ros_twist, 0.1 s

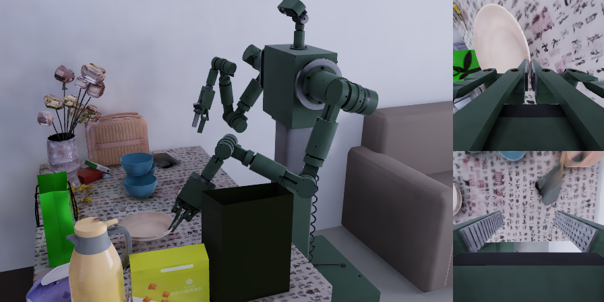R 366 -436 200, 31 0 -95, 2 -100 1, 85. L 642 279 89, 47 -24 -85, -76 38 -52, 4. Base. Camera 921 1723 903, -29 -89 -34, -95 31 0

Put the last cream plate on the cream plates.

right_twist: {linear: {x: 0.000, y: 0.000, z: 0.000}, angular: {x: 0.00, y: 0.00, z: 0.00}}
right_gripper: {position: 0.085}
left_twist: {linear: {x: -0.258, y: -0.468, z: 0.013}, angular: {x: 0.06, y: 0.08, z: -1.52}}
left_gripper: {position: 0.000}
cmd_vel: {linear: {x: 0.000, y: 0.000}, angular: {z: 0.00}}
